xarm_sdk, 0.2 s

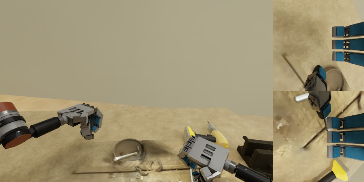R 532 -248 15, 24 -17 -96, -95 -23 -20, 2, tips -98 -76 127, -81 -83 113, -57 -99 109, -31 -114 104. L 635 214 129, 0 1 -100, 100 4 0, 30, tips -100 67 135, -96 110 132, -68 123 129, -40 134 121. Base. Camera 113 0 546, 94 0 -35, 0 -100 0
right.set_servo_cartesian([531.7, -247.8, 15.2, -168.3, -12.6, -78.8])
right.set_gripper_position(14)
right.move_thumb(-97.6, -76.5, 127.0)
right.move_index(-81.2, -83.5, 113.1)
right.move_middle(-56.5, -99.3, 109.1)
right.move_ring(-31.5, -114.3, 104.1)
left.set_servo_cartesian([635.1, 214.0, 128.9, 179.9, -0.4, 92.2])
left.set_gripper_position(173)
left.move_thumb(-100.5, 66.9, 134.7)
left.move_index(-95.7, 109.8, 132.2)
left.move_middle(-67.9, 122.8, 129.1)
left.move_ring(-39.5, 133.8, 121.2)
base.move(0.0, 0.0, 0.0)

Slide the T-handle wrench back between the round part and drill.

right.set_servo_cartesian([543.7, -245.3, 14.8, -168.2, -12.7, -78.8])
right.set_gripper_position(28)
right.move_thumb(-97.7, -76.1, 127.4)
right.move_index(-81.1, -83.4, 112.9)
left.set_servo_cartesian([635.2, 214.0, 128.9, 180.0, -0.4, 92.2])
left.set_gripper_position(185)
left.move_thumb(-100.5, 67.4, 134.4)
left.move_index(-95.5, 109.5, 132.1)
left.move_middle(-67.8, 122.6, 129.0)
left.move_ring(-39.4, 133.6, 121.0)
